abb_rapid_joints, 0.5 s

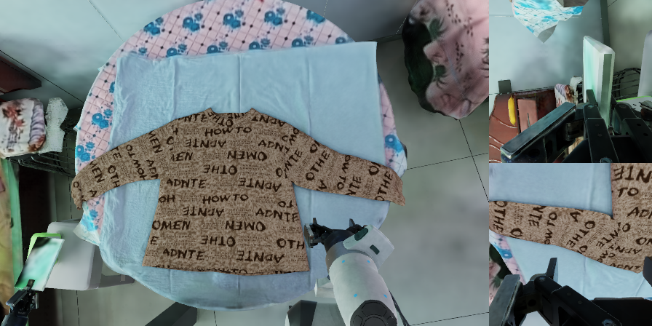R joints 6 -29 -10 -160 -7 158 2, 462 -329 266, 45 1 -89, 0 100 2, 87. L joints 83 53 9 -119 -86 101 81, 205 746 -65, 94 -7 -32, -33 0 -95, 13. Camera 454 -192 1087, 19 11 -98, 2 -99 -11
T_ROB_R: MoveAbsJ [5.9,-28.9,-10.2,-159.9,-6.9,158.4,1.8], vmax, fine, tool0;
T_ROB_R: g_MoveTo 87.4;
T_ROB_L: MoveAbsJ [83.0,52.8,9.3,-119.3,-86.4,101.0,80.7], vmax, fine, tool0;
T_ROB_L: g_MoveTo 12.8;

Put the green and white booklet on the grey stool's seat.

T_ROB_R: MoveAbsJ [5.1,-29.7,-9.1,-160.3,-7.6,158.1,2.4], vmax, fine, tool0;
T_ROB_R: g_MoveTo 87.8;
T_ROB_L: MoveAbsJ [85.8,80.0,6.1,-96.3,-91.3,102.2,86.2], vmax, fine, tool0;
T_ROB_L: g_MoveTo 0.0;
